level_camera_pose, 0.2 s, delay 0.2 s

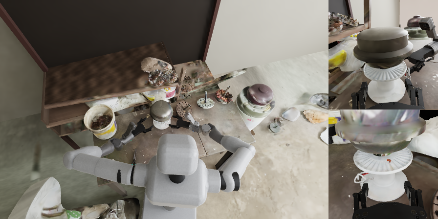R 64 1260 668, -91 17 38, 38 0 92, 71. L -105 1199 618, 76 3 65, 65 0 -76, 72. Camera 1324, 0 85 52, 100 -1 0
R516815417409517538538500592071 L474800405576503565565500424072

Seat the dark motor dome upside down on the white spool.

R523813414409516537538500593072
